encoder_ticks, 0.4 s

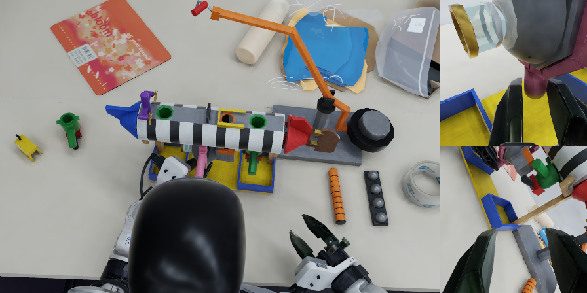R joints 30 -46 -5 -14 -15 -44 1, 195 -162 97, 80 59 -9, 43 -45 79, 39. L joints -18 12 -11 -4 -6 11 -22, 343 14 61, 78 -61 -11, -62 -79 -2, 18. Camera -101 -28 893, 50 1 -87, 3 -100 0
2385,1525,1989,1883,1882,1551,2057,39,1839,2179,1922,2007,1978,2168,1803,18

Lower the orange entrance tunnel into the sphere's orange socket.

2441,1491,1994,1807,2070,1747,2121,41,1839,2179,1922,2007,1978,2168,1803,15
